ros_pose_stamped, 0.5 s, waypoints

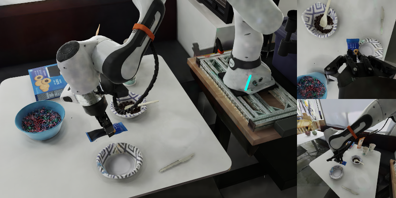R 621 174 85, -25 -3 -97, -19 98 2, 36. Camera 737 934 852, -25 -73 -64, -95 32 1
pose: {position: {x: 0.6210, y: 0.1735, z: 0.0854}, orientation: {x: 0.096, y: -0.987, z: 0.004, w: 0.129}}
gripper: {position: 0.0361}

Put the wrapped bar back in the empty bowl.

pose: {position: {x: 0.6210, y: 0.2747, z: 0.0658}, orientation: {x: 0.256, y: -0.967, z: 0.002, w: 0.001}}
gripper: {position: 0.0000}
